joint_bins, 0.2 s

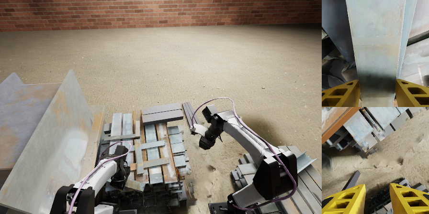R joints 14 88 76 -70 -8 -43, 282 -185 164, 10 18 -98, 85 -53 -1, 28. L joints -11 73 33 -49 1 -83, 167 246 27, 0 -1 -100, 95 -30 0, 39. Camera -110 63 858, 70 -4 -71, -7 -100 -1

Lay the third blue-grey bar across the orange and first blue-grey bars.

128 128 128 128 128 128 76 126 123 136 114 126 126 0
